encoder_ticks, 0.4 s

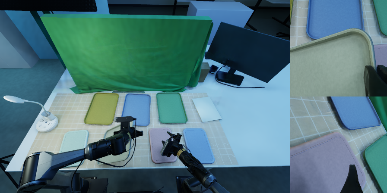R joints 21 53 -7 -27 -14 -23, 233 -180 128, 77 40 -50, 64 -46 62, 58. L joints -72 84 -69 39 60 -82, 240 23 228, 61 -16 -78, -5 -98 17, 9. Camera -43 -36 870, 63 -2 -78, 0 -100 2
2288,2656,1968,1743,1885,1784,58,1230,3007,1264,2492,2725,1116,9

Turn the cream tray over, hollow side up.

2307,2679,1903,1867,2035,1789,57,1234,3066,1342,2560,2649,1030,0
